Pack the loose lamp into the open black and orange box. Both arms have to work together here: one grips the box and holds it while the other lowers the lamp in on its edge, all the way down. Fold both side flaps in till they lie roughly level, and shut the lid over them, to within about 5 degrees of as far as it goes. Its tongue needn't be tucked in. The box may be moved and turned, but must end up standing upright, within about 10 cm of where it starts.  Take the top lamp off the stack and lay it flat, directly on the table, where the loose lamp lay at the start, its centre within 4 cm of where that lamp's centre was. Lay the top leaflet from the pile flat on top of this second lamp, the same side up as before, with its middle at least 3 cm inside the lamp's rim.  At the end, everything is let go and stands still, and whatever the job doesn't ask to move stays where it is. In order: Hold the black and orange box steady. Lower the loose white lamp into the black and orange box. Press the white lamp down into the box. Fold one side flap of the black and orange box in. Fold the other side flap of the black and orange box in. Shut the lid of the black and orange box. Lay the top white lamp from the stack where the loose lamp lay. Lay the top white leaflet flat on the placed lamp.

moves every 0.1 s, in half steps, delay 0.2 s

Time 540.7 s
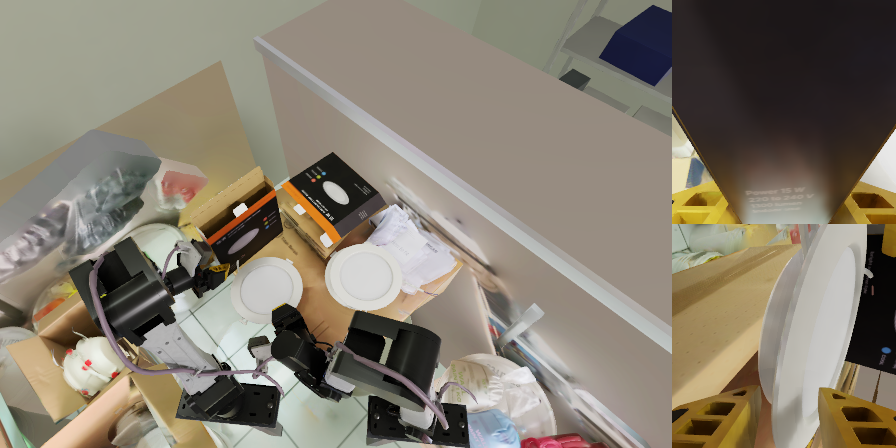C558 R471719328453546575475411539028 L436708358568537563570494428037

R492500502496496503487 L497486507509500502490
R501518496492496493489 L499488504508500500490
R503522495492496491490 L498490502
R503524495492496489490 L500494500
R505524495492496489490
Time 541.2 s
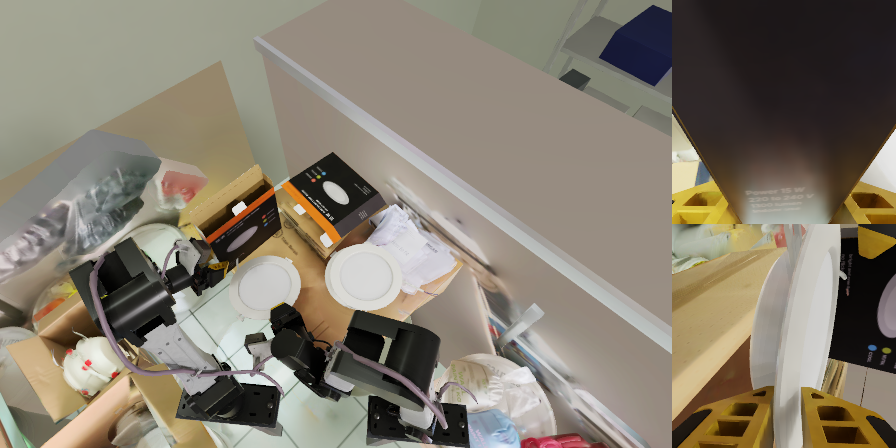C558 R470716330451541577480409536010 L435707359567536565570497429037

R505522493492496491490
R506524491492496491490
R506524491492496491490
R505504493492496491490
R503486495492496491490
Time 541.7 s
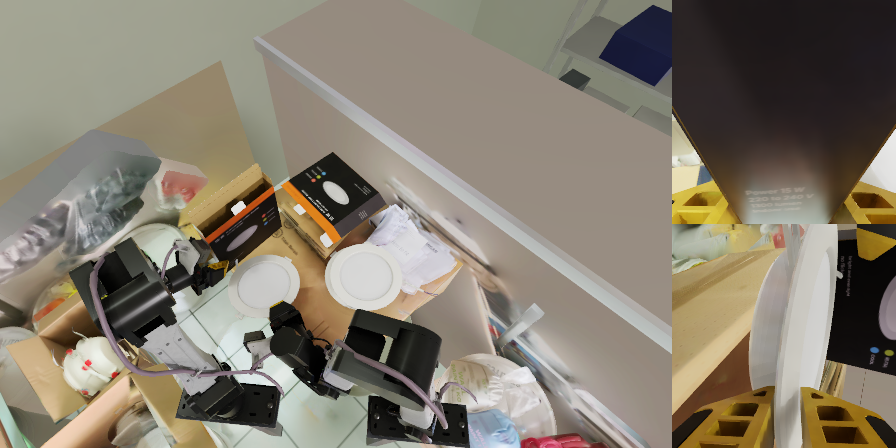C558 R469715330451541577481409536010 L435706359568535565570497429037

R506454489492496489490
R510428481492498491490
R517402476492500491491 L504500497506500509490
R524396470490502490493 L507500492513500516490
R532396469487500484500 L508500490521500522490
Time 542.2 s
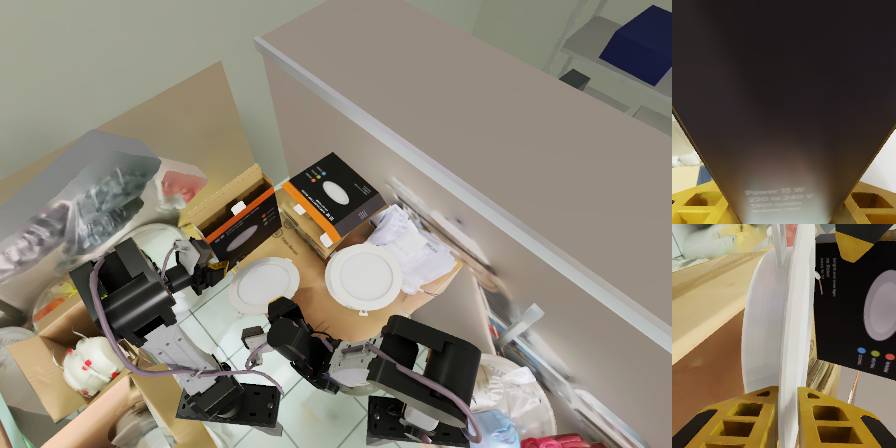C558 R469707330451546574477411539005 L436706359568535565570498429037

R532366479488500490500 L505502495526500527490
R537338490487498495500 L504504497531500532490
R539320500485496497496 L502504498534500536490
R550320506483494495496 L502504500536500537490
R556330505481490490496 L500502502539498539490
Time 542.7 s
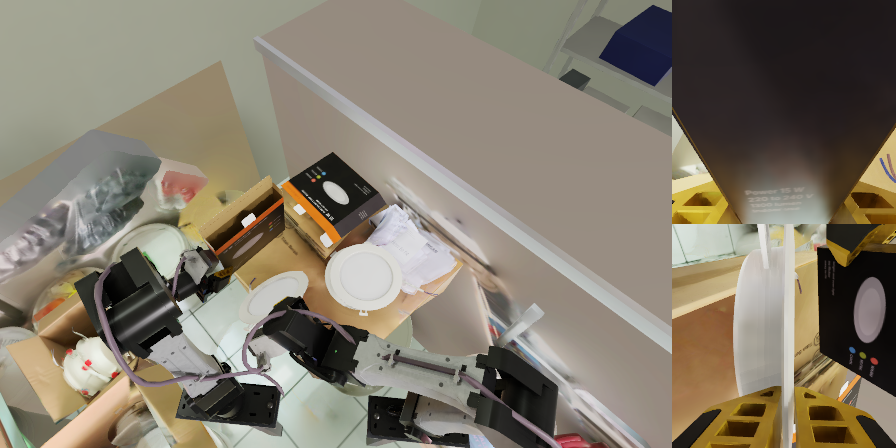C558 R478689321456568559458427554004 L440706354564533570569516429037

R558342496478484484496 L498504502539498541490
R558346492478480482496 L497502505537498539490
R536376497490482490496 L494500509534498538490
R518406498499486496496 L492500510530498535490
R502444500508490500496 L490502512522496528490
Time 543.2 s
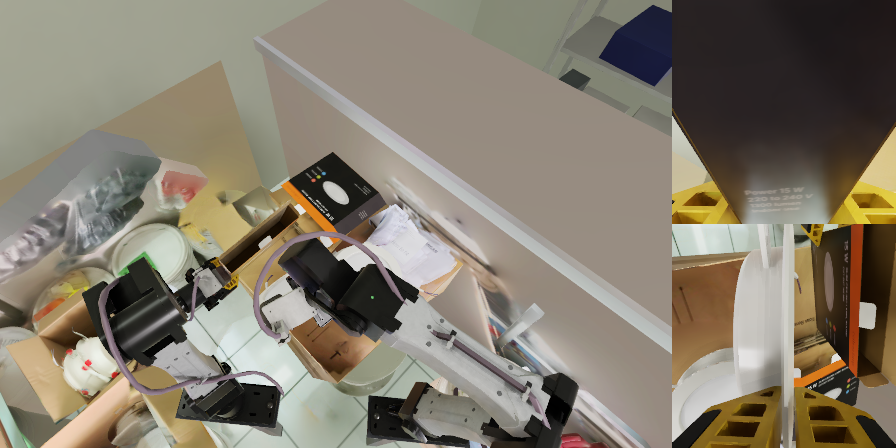C558 R489663321462583541448444565004 L443707350559529575564539434037

R490454510513494505496 L488504513517496523490
R483454524521498512496 L488506513510496518490
R476448532526500517496 L488510511505496513490
R473444536529502521496 L489514508500496508490
R471442539531502522496 L491514508499496506490
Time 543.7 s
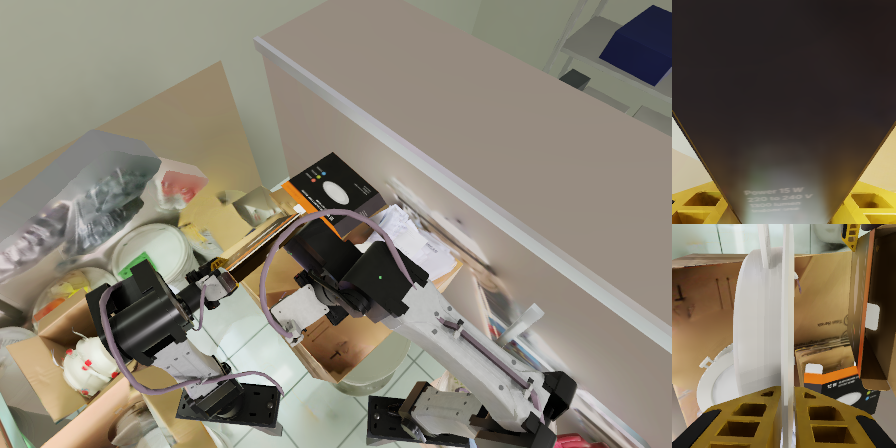C558 R494661315468590529440457567004 L444706350556525579559555440037

R471444539529502521496 L493514506497496507490
R472450534526502519496 L493510506499496504490
R478458529522502518496 L495506503
R480470523515502515496 L496504503
R483480516511502512496
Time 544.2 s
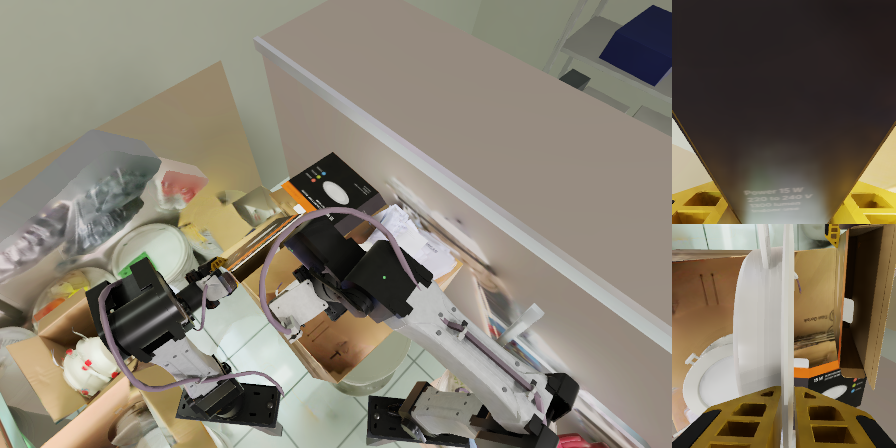C558 R493657318465587535441451564004 L443707350555527579558557441037

R486490511506500509496
R489496506
R492500502
R498504498
R500506498
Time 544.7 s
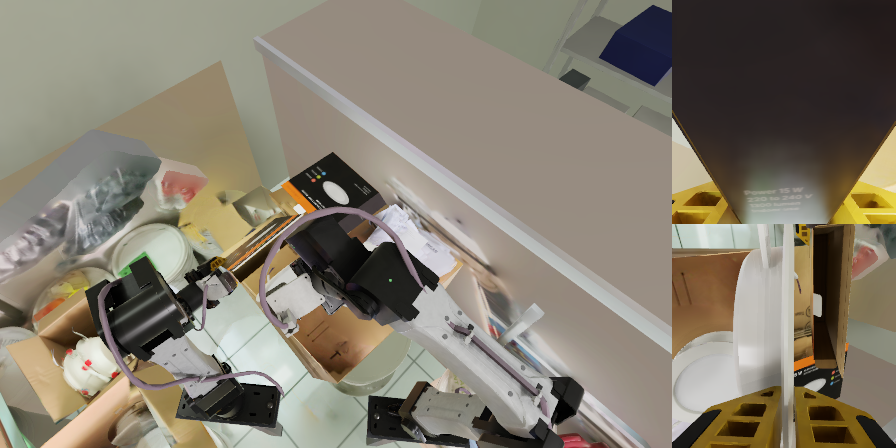C558 R490653321460582541445443561004 L443708351554527580557557442037

R501506496
R501506496
R502506498
R502506498
R502504498
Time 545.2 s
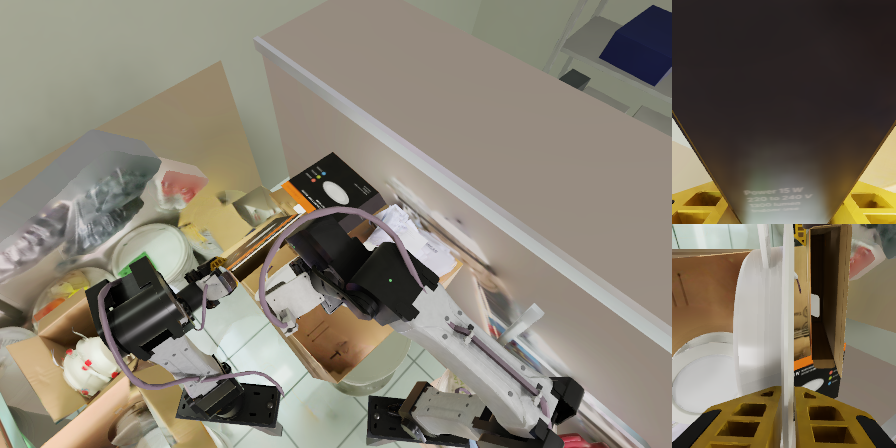C558 R490653321460582541445443561004 L443708351554527580558557441037

R502504498
hold
hold
hold
hold
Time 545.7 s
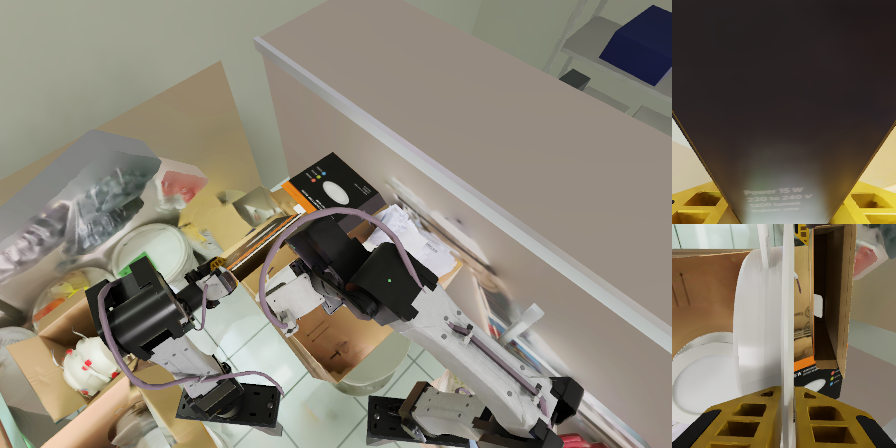C558 R490654321460582541445443561004 L443708351554527580558556441037

R488488519500500498496
R473474536502498498496
R461462555503496495496
R454460563504494497496
R460464562503492495496
R463468557501492494496
R480498533499492494496
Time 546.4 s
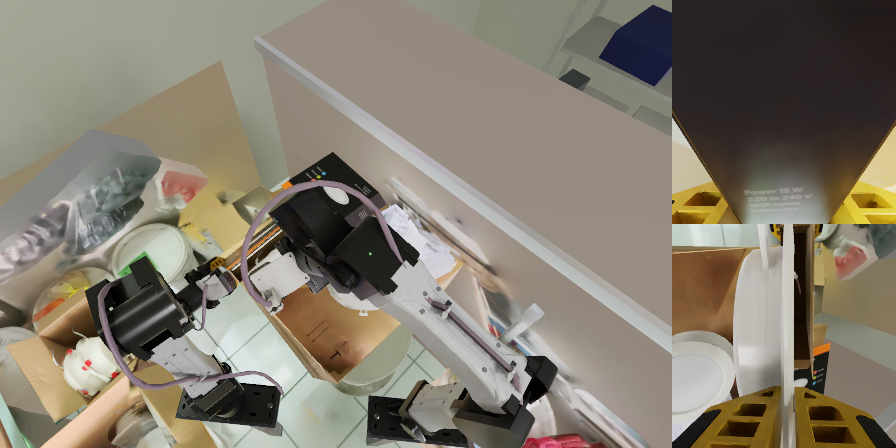C558 R484648329460581542444442559004 L443708351554527580558556441037

R498528511499494494496
R509552496496496493496
R508548498
R494528511
R484518522506498507496
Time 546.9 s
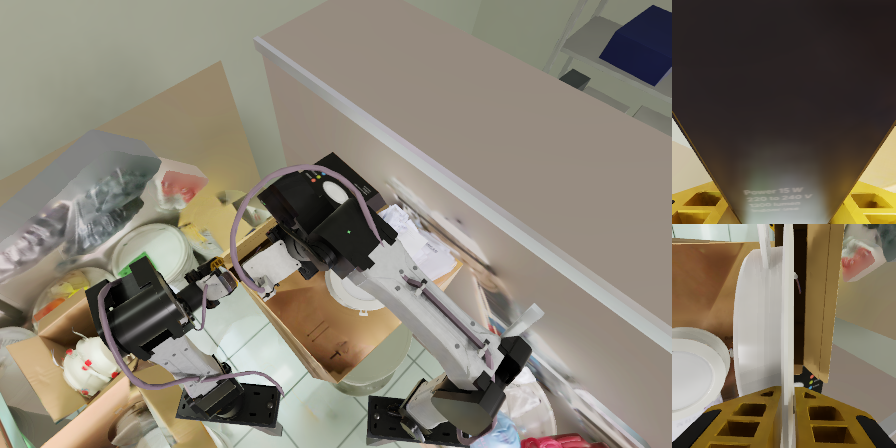C558 R482652333463585539439447559004 L443708351554527580558556441036

R476498530506498509496
R472482532506498507496
R469474535505498505496
R465472536
R472494530
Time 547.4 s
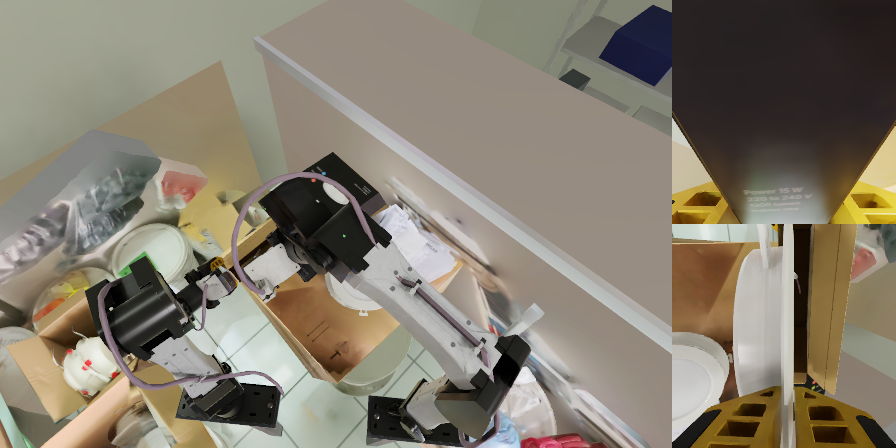C558 R480655335462583540440445558004 L443708351554527580558556441036

R479512525
R477522527
R476530532
R469544537
R466552542
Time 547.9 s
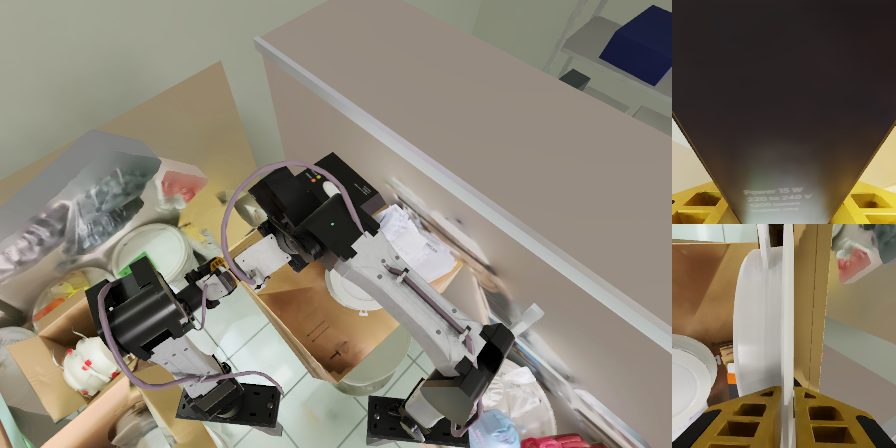C558 R477654338462583540440445558004 L443708351554527580559556441036

R462558545
R460560545
R459564547
R459566547
R459570549
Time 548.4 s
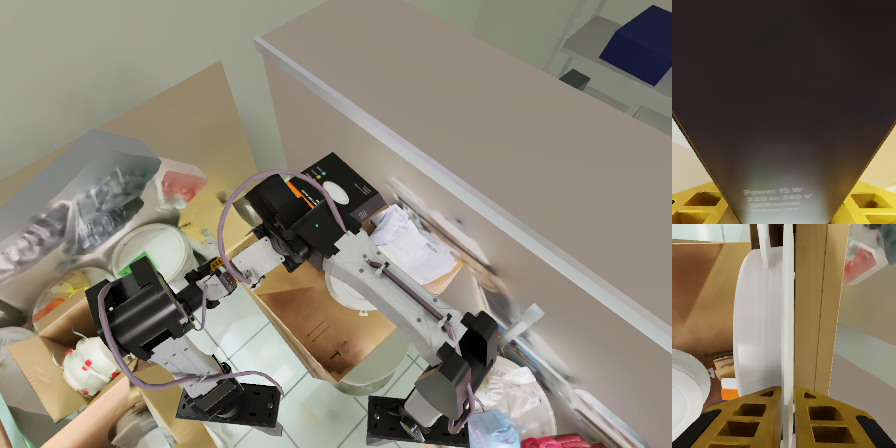C558 R473664342462584540440446558004 L443708351554527580558556441036

R457572550
R458568546
R462566543
R467558538
R471550535
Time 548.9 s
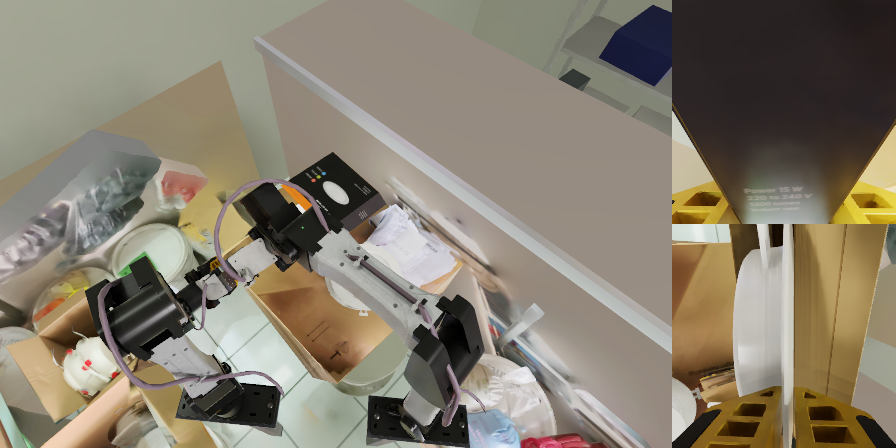C558 R468674348462583540441445558004 L443708351554527580559555441037

R476540530
R479532525
R480530523
R482526522
R484524520
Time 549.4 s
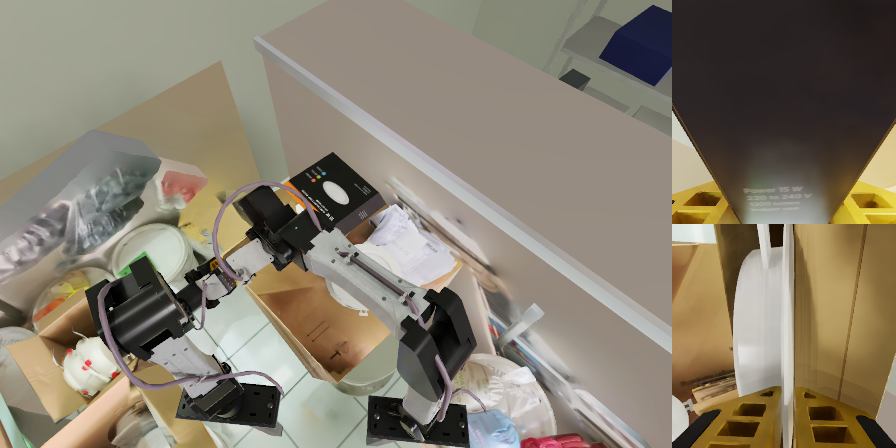C558 R466678350462583540441445558004 L442708351554527580559555441037

R484524520
R485520517
R487518515
R488514513
R490512510
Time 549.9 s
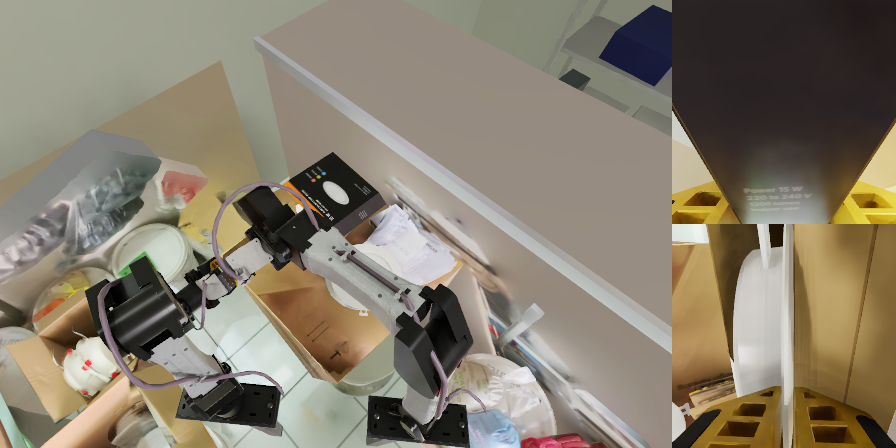C558 R465680351462583540441445558004 L442708351554527580559555441037

R491508508
R493504506
R495500503
R496498503
R498496500
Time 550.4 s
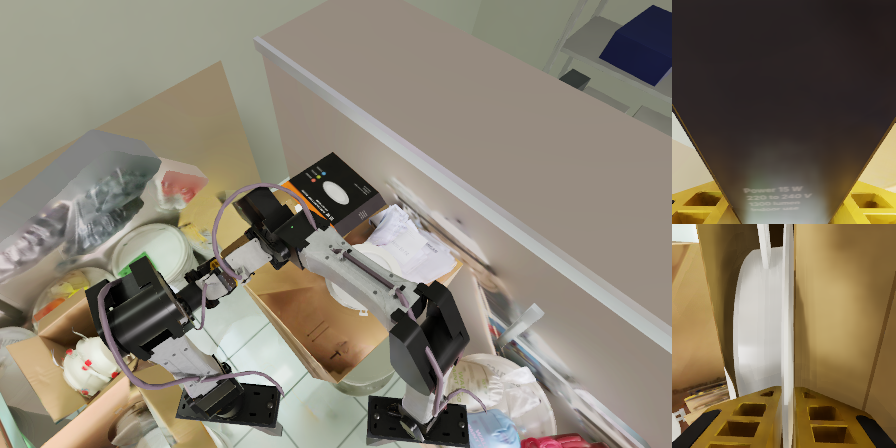C558 R464682352462583540440445558004 L442708351554527580559555441037

R498494500
R498494500
R498494500
R500492500
R500492500
R500492500
R498494500
R500494498500502502514
R503496495500502502505
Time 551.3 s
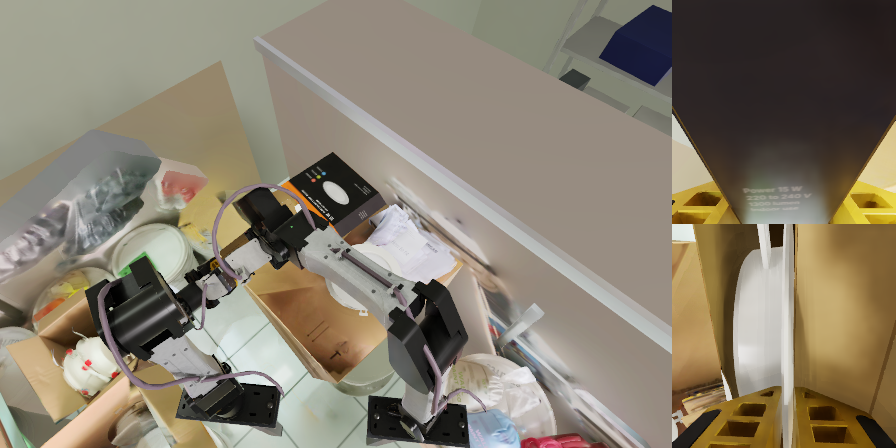C558 R464683352462583540440445558004 L442708351554527580559556441036

R505500495500502502510
R509502492
R507500492500502502505
R505498495
R518484488
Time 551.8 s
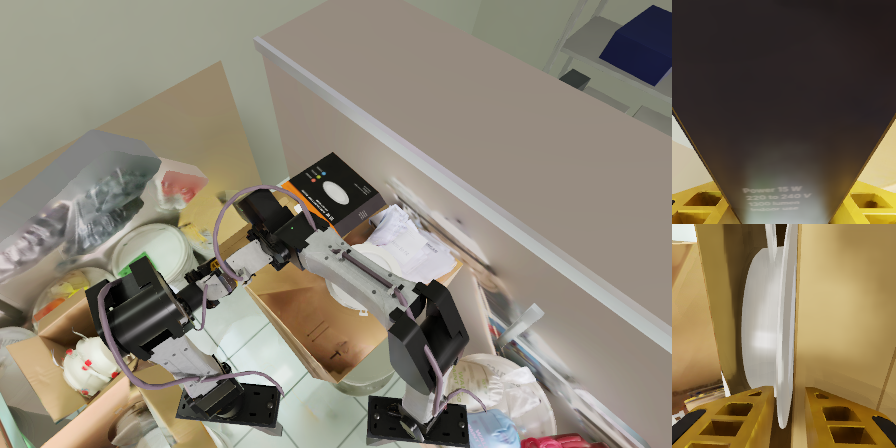C558 R464683352462583540440445558014 L443708351554527580558557441036

R529472482
R570464510500502500492
R612468538497502496492 L500498500495498495490
R641486558492502491488 L498498502492496491490
R643502558489500488494 L498498502492496491490
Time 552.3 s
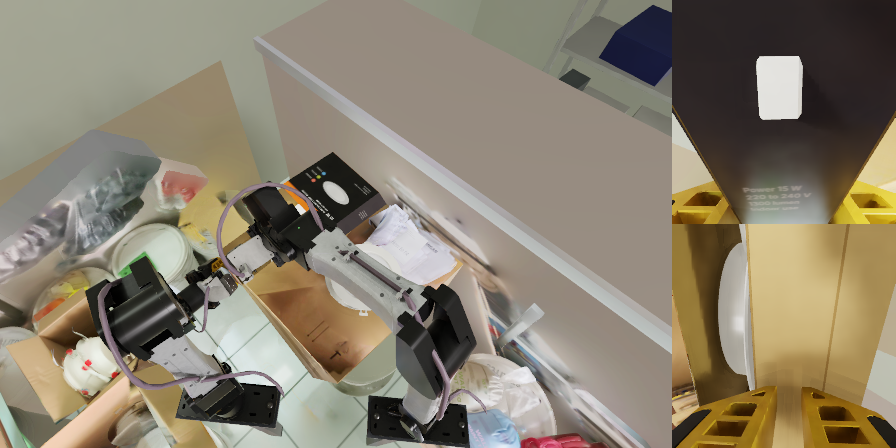C558 R468677357456578544444438555005 L443708350554527580555561442036

R609514541485494487500 L498498502492496491490
R582522532483492487500 L498498502492496491490
R536546507479490488500 L498498502495498495490
R504574479475492487500
R478570445475494487500 L496500503
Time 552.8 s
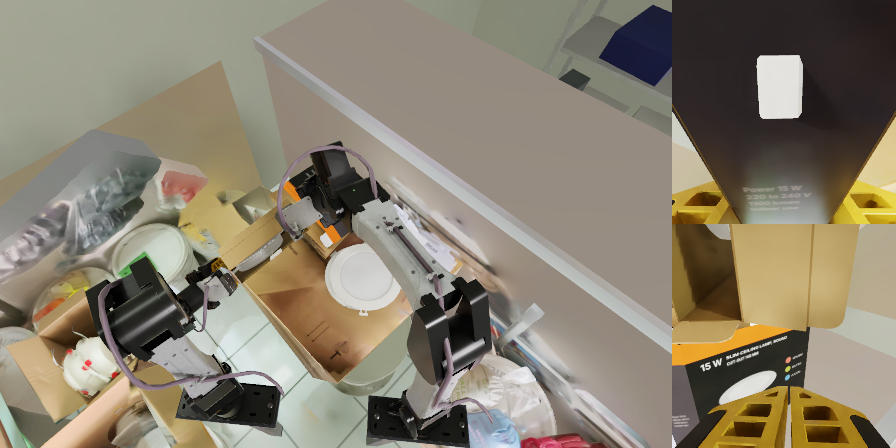C558 R489673377457575550446435553000 L443708350554527579558557441036

R466556423477496488500 L496500503
R466554423477500488500 L497500505
R478554433477506488500 L497498505
R492546440480508490500 L496500503
R490548431475504489500
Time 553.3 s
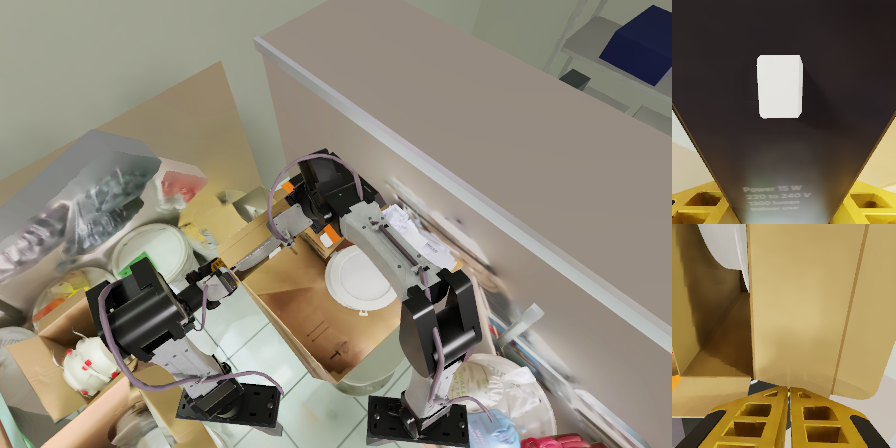C558 R481678374456577547442436550000 L443708350554528579559555441036

R483530397474500491500 L498500502503500505490
R474510368470496492500 L498500502503500505490
R442508332461484500500 L498500502503500505490
R417510311454476506500
R430520321452480506500
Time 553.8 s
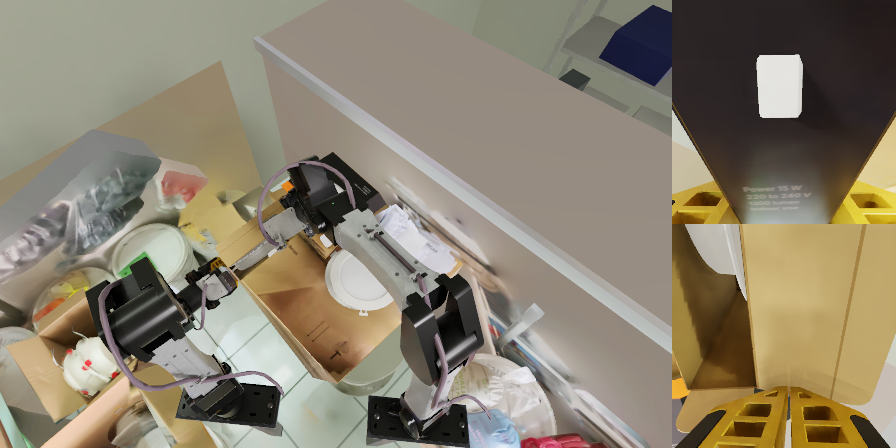C558 R476677369457575550444434551000 L443707350555528579559555440036

R442526332450486504500 L496500501
R447530344455492499500 L496500501
R446530348460494496500 L496500501
R452538369469502490500 L496500501
R459544392475506487500 L496500501
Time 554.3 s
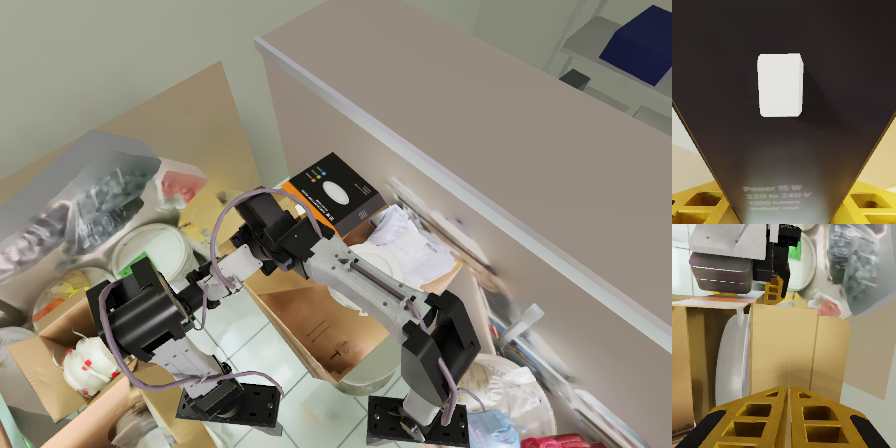C558 R452675341440575529442435549000 L443708350555528579558556440036

R487558448480512484500 L496500501
R511574496484516481500
R545566529485516479500
R568554541488514480500
R571554536487510478500
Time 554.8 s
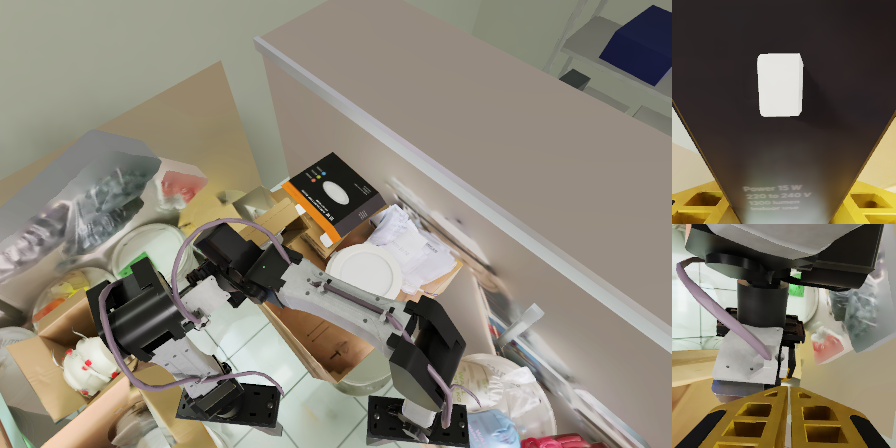C558 R439678328436574522443436551000 L443708351554528579558556441036

R562560524487504478500
R550556506486500481500
R544560497484498481500
R567540496485502477500
R590520500484506475500
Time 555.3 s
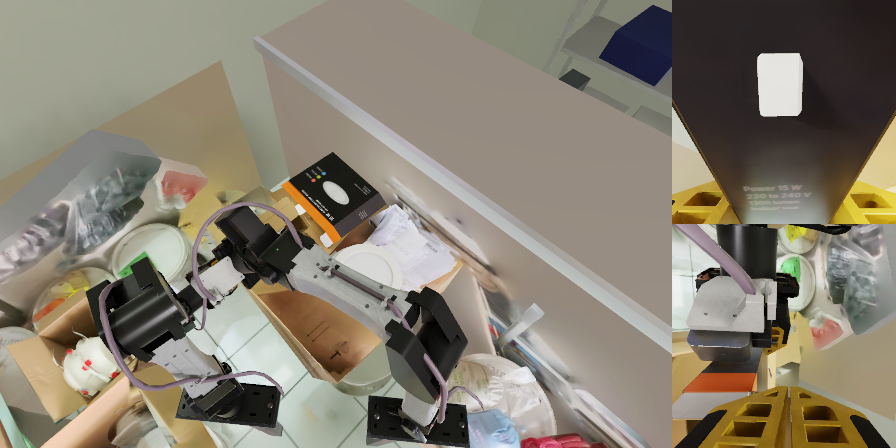C558 R444679338436573525446434552000 L443708351554528579558556441036

R605498496493516467532
R612472489500522461532
R608444477509528457540
R603428476517534456539
R588456471510528461530
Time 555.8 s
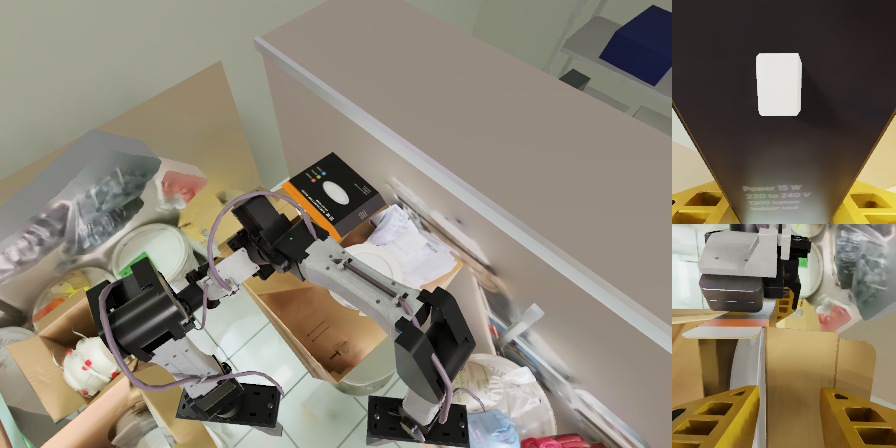C558 R454677343442576529444437554034 L443708351554528579558556441036

R577494469499522465512
R568522473490518470500
R560528475486514474500
R552524473487510478500
R547520472488510480500
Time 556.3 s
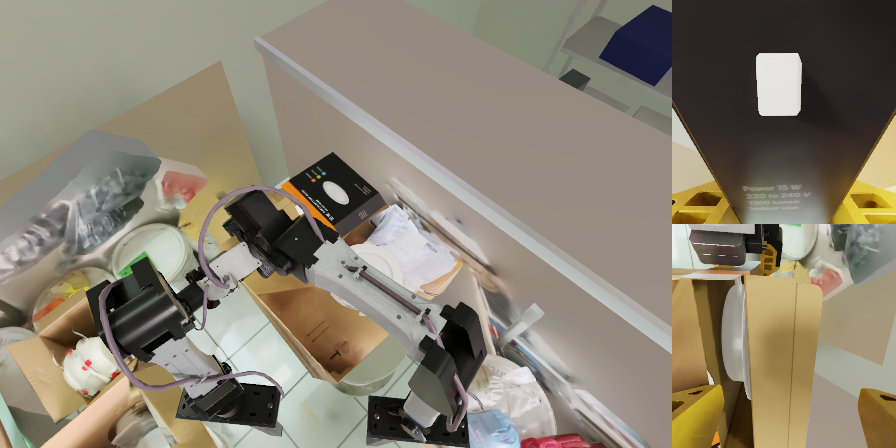C558 R460667343452577543444436552069 L443708351554528579558557441036

R543518473488508482500
R537516474488504484500
R530512477491502488500
R523512481492500489500
R514512487494500491500
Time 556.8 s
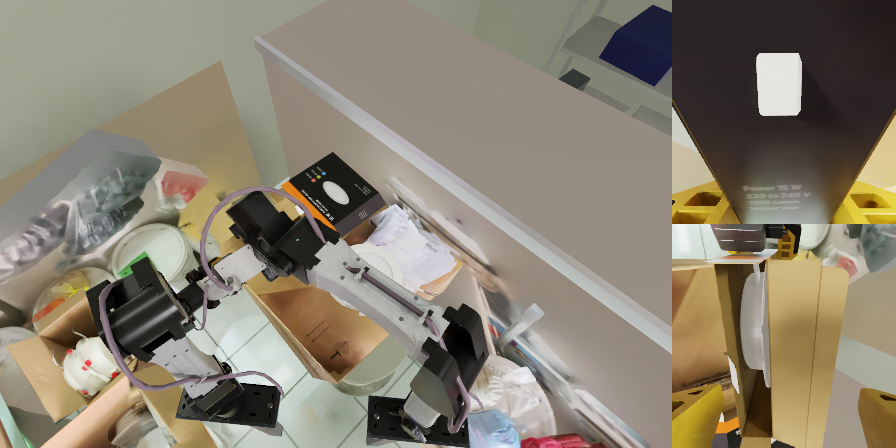C558 R464668342457580543443440556069 L443708351554528579558557441036

R508510490494498493500
R503506495
hold
R496504503
R496504503
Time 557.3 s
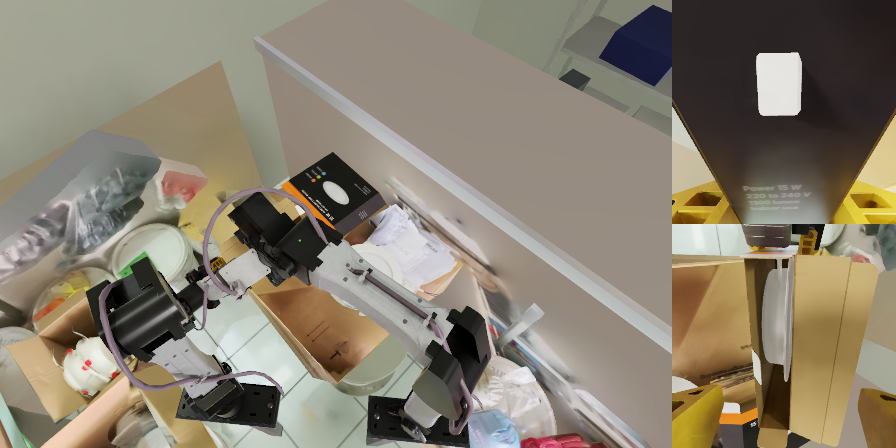C558 R467669339461583540441444558069 L443708351554528579558557441036

R496502503
R496502503
R496504503
R496504503
R496504503
R498506502
R498504502
R519514523500500502476
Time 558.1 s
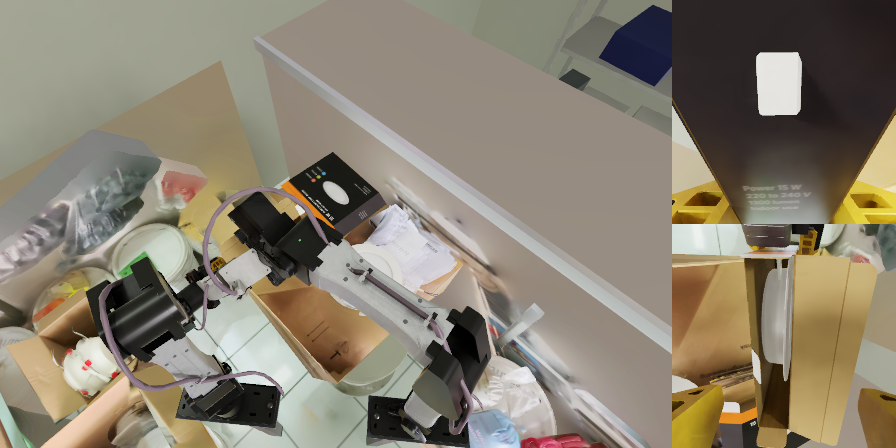C558 R467669339461583541441444558069 L443708351554528579558557441036

R539522541498502502476
R544526544497502505486
R553526546497500505475
R550522543497496507475
R542516532500494508486
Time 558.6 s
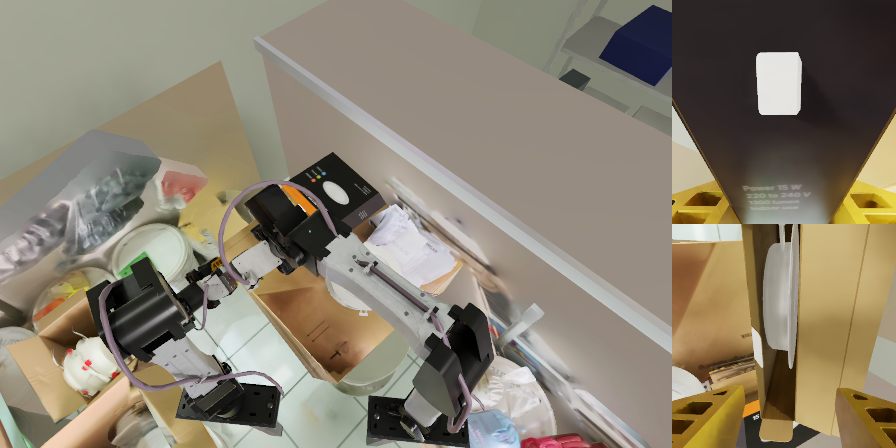C558 R472672346463583541442445560040 L443708351554528579558557441036

R545514538500494508478
R545512540500494508478
R540508535500494510492
R546512542499494506500
R544520544499492504500
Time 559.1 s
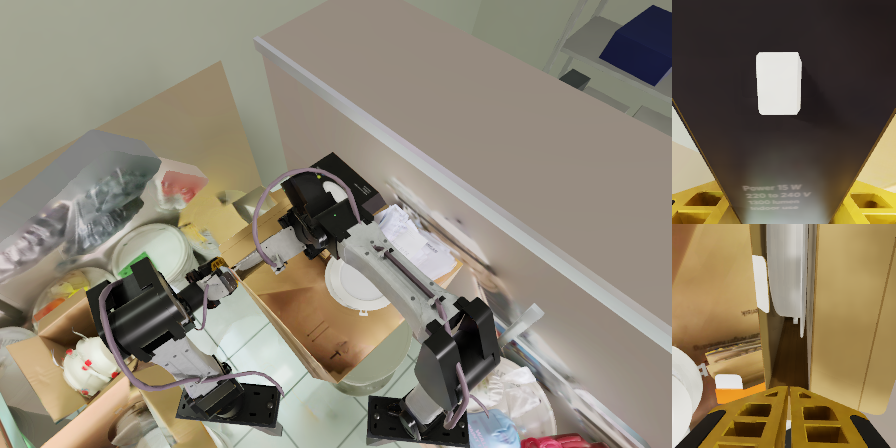C558 R482676356461583540444444561000 L443708351554528579558557441036

R540522545496492503500
R533530552496494503500
R524532554499492504500
R502534547501492506500
R484540538501494506500
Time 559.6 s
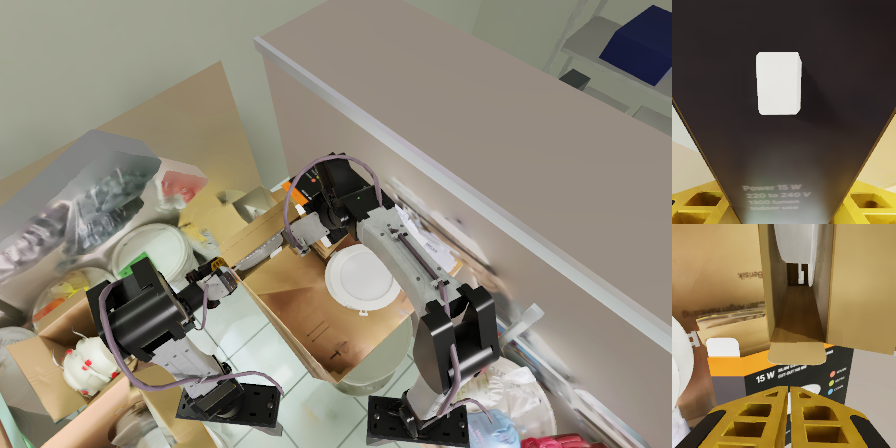C558 R492680366460583539444444562000 L443708351554528579558556441036

R465524509501494504500
R458510486501496504500
R467498478
R472500475
R482502475
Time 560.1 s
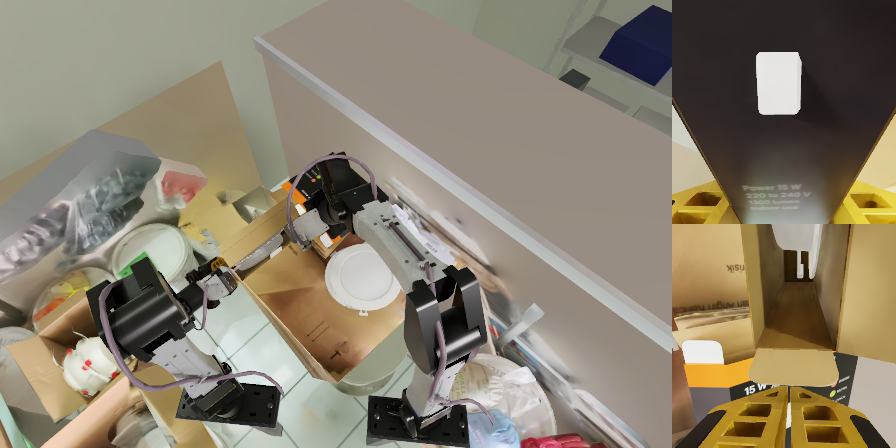C558 R490686371458582538443443560000 L443708351554528579558556441036

R486504474
R484502475
R482502475
R480504472
R477506470497500505500
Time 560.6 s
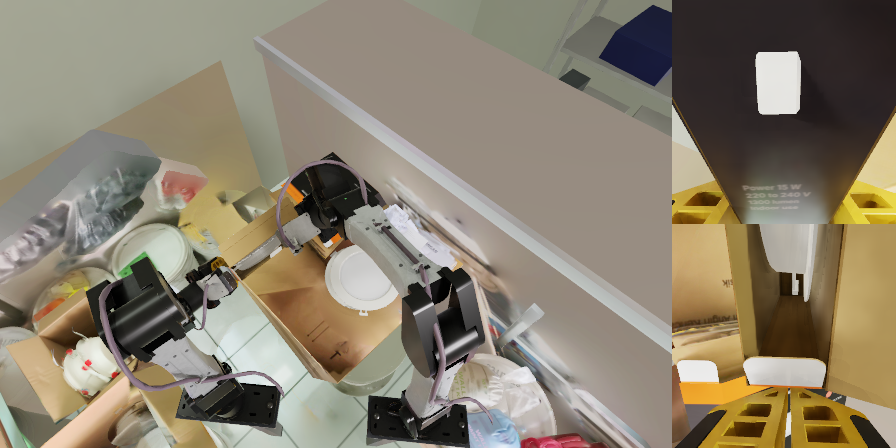C558 R486687370460582540443443559000 L443708351554528579558556441036

R473508467495498505500
R468510464493496508500
R468510464493494508500
R468510464491492508500
R468510464491492508500
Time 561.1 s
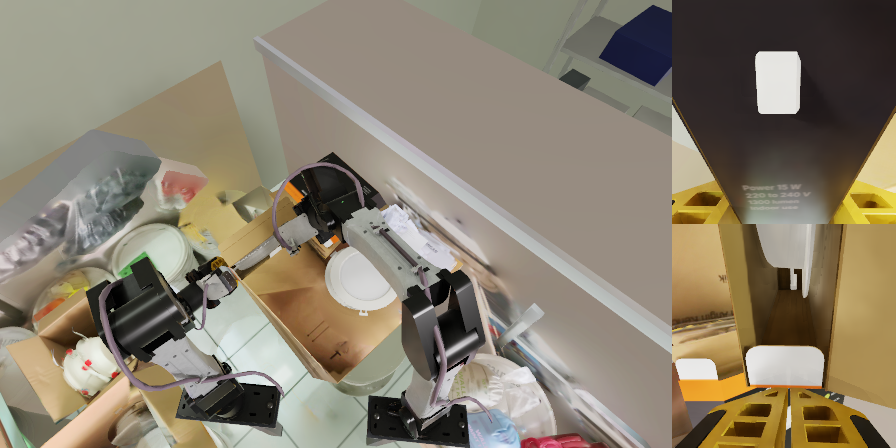C558 R486686370462582544444442560000 L443708351554528579558556441036

R468510464491492508500
R470510463491492508500
R470510463490490510500
R470510463489490508500
R472510465489490508500
